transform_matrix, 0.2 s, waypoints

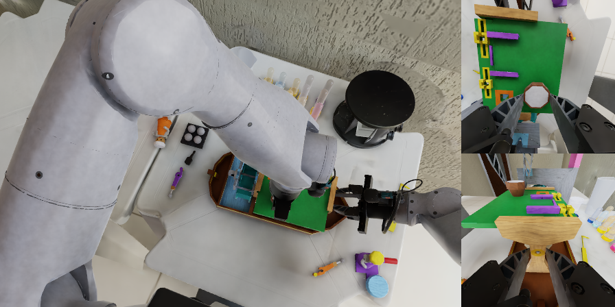R 381 -156 106, -5 87 -50, 100 5 0, 24. L 321 -23 177, 0 1 -100, -99 -13 0, 40. Camera 100 12 897, 37 13 -92, 34 -94 0
right matrix: -0.029 0.999 -0.046 0.381 0.498 0.054 0.866 -0.156 0.867 0.002 -0.499 0.106; gripper: 0.024
left matrix: 0.135 -0.991 0.004 0.321 -0.991 -0.135 0.006 -0.023 -0.006 -0.005 -1.000 0.177; gripper: 0.040

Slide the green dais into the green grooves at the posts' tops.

right matrix: -0.028 0.999 -0.046 0.381 0.496 0.054 0.867 -0.156 0.868 0.001 -0.497 0.106; gripper: 0.000
left matrix: 0.142 -0.990 0.011 0.326 -0.990 -0.142 0.008 -0.022 -0.007 -0.012 -1.000 0.178; gripper: 0.000
